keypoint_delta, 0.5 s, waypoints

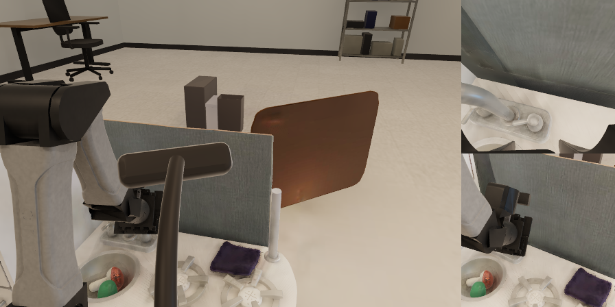R -219 538 638, -7 65 76, 100 6 4, 56. Camera 616, 0 45 89, 100 0 0

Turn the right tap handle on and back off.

R501500512507496503498498500
